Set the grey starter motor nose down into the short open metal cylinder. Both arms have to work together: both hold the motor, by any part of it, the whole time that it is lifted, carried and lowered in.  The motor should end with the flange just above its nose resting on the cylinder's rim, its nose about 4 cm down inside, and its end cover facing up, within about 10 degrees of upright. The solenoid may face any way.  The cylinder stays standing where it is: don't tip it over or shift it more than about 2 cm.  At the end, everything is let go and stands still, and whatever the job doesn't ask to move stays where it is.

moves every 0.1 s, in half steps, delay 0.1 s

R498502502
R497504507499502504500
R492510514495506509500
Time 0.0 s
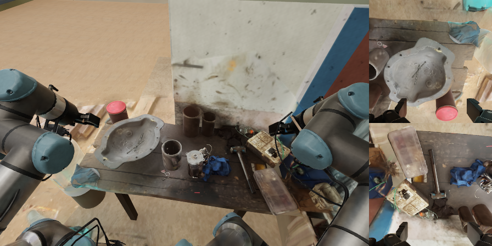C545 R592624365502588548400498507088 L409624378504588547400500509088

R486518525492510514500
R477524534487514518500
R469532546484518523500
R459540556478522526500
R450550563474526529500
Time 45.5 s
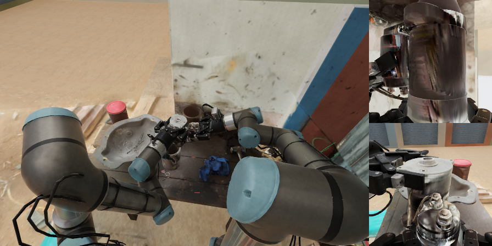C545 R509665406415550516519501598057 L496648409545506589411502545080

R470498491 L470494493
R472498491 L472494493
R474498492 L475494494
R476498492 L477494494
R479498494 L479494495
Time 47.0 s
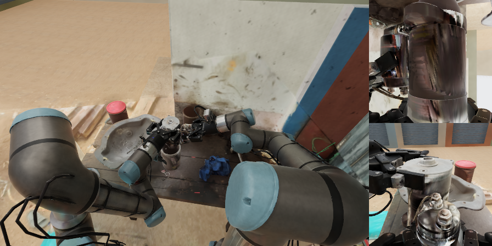C545 R501666405415550516519500598057 L488648408545506589411502545080

R489500496 L489494498
R489500496 L489494498
R489500496 L489494498
R489498496 L489494498
R489498496 L489494498
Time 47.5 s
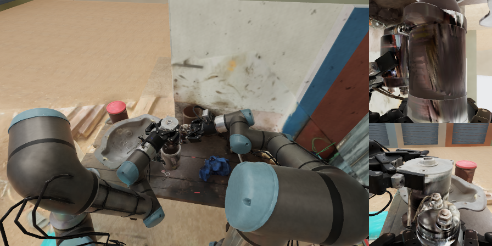C545 R500666404415550516519500598057 L487648407545506589411502545080

R491498495 L490494500
R491498497 L492494499
R493500497 L494494499
R495500497 L496494501
R497500496 L496494501
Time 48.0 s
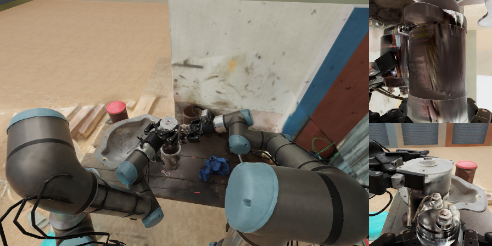C545 R499666404415550516519500598057 L486648407545506589411502545080

R498498498 L498494500
L498494500
L498494500
L498494500
L498494500
L498494500
L498494500
L498494500
L498494500
R498508498 L498502500
R497518496 L498512500
R497528496 L498522500
R497536496 L498528498500500500490
R497530496 L500524498
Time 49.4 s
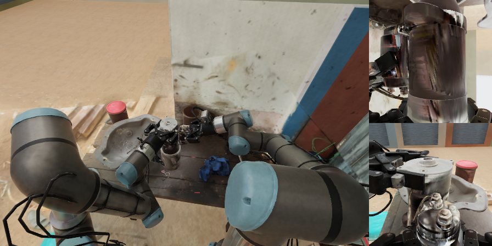C545 R499667404415550516519500598057 L486650407545506589411502545080

R497530496 L500524498
R497528496498500502490 L500522500
R499528496 L500520500500500502490
R497526496 L500520500
R499526496 L500520500
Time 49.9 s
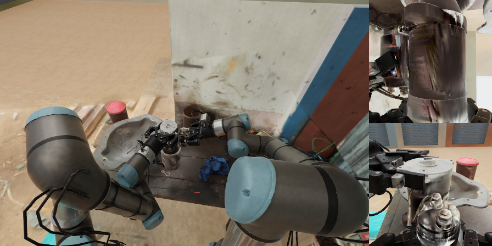C545 R499672404415549516519501598057 L486654407545506589411502545080

R499524496 L500518500
R500522498 L500516500
R500520498 L500516500
R500518498 L500514500
R500518498 L500512500
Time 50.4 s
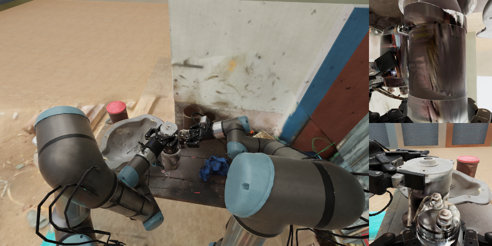C545 R499675404414549516519501598057 L486657407545507589411501545080

R500516498 L500510500
R500514498 L500510500
R500512498 L500508500
R500512498 L500506500
R500510498 L500506500
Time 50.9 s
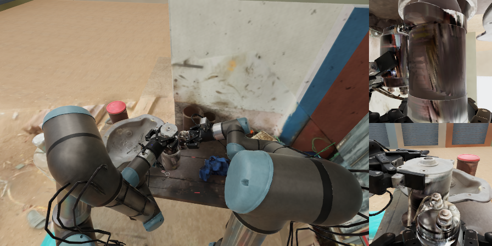C545 R499677404414549516519501598057 L486659407545507589411501545080

R500510498 L500506500
R500510498 L500504500
R500510498 L500504500
R500510498 L500504500
R500510498 L500504500
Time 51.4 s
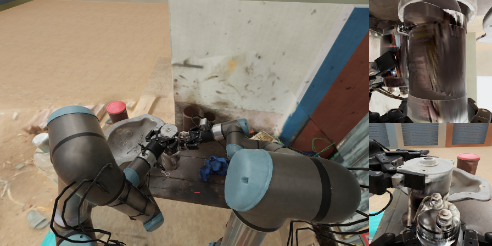C545 R499678404414549516519501598057 L486661407545507589411501545080

R500510498 L500506500
R500510498 L500506500
R500510498 L500506500
R500508498 L500504500
R500506498
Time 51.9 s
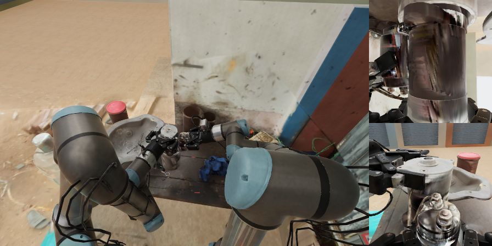C545 R499680404414549516519501598057 L486662407545507589411501545080

R500504498
R500504498
R500504498
R500504498
R500504498
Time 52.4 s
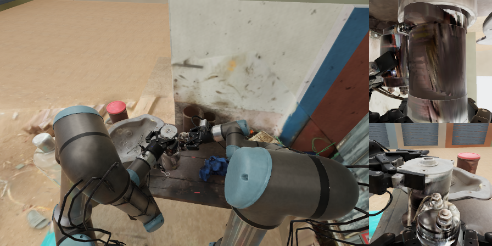C545 R499680404414549516519501598057 L486662407545506589411501545080

R500504498
R500504498
R500504498
R500504498
R500504498
R500504498
R500504498
R502504498498500500532 L500500500500500500514
R502504498498500500532 L500500500500500500508
R502504498498500500532 L500500498500500500508
R502504498498500500532 L500500498500500500508
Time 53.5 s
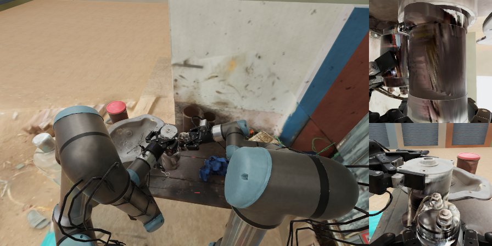C545 R499680403414549516519501598063 L486662407545506589411501545080

R502502498500500500525 L500500498500500500507
R502500500500500500508
R506498499 L495500495
R512494498 L494500491
R520488497 L488498480
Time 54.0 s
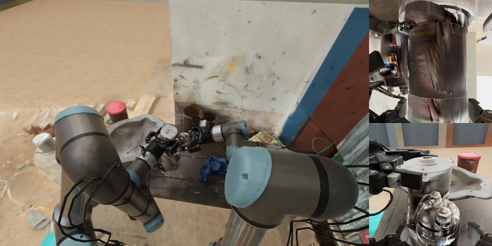C545 R499680403414549516519501598088 L486662406545506589411501545088

R528482495 L485496472
R535478494 L482496465
R530480495 L482496469
R534478496 L485496470
R534476496 L485496470
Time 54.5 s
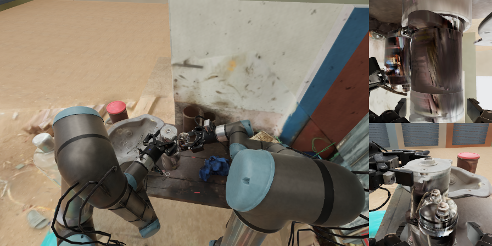C545 R503678402414549516519502598088 L484662402545507589411501545088

R538474496 L485496470
R540474495 L485496470
R532478497 L488496478
R530480497 L488496480
R528480497 L489496482
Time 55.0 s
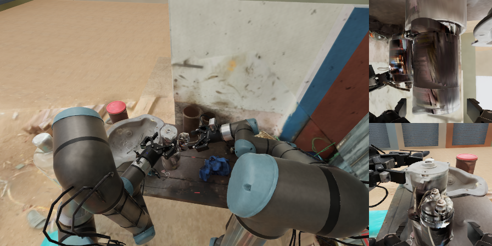C545 R508675401414548516519502598088 L481661398545507589411501545088

R528480497 L488496480
R528480497 L490498479
R526482498 L491498481
R524484498 L491498483
R520486499 L491498485
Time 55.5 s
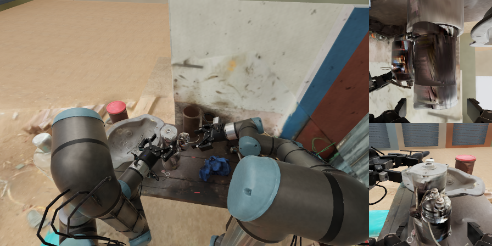C545 R512673400414548516519502598088 L480661395545507589411501545088

R518486499 L494498487
R516486499 L494498489
R516488499 L494498489
R516488499 L494498489
R514488500 L494498491
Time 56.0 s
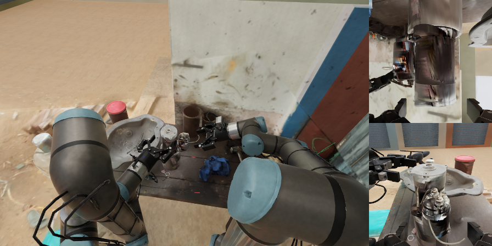C545 R515672400414548516519502598088 L479661393545507589411501545088

R514490500 L494498491
R512490500 L497498492
R510490500 L497498492
R510490500 L497498494
R508492501 L497498494
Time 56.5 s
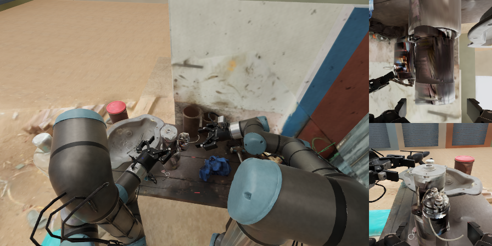C545 R516671400414548516519502598088 L478661392545507589411501545088

R508492501 L497498494
R508492501 L497498494
R509492503 L497498494
R509492503 L497498494
R509492503 L497498494
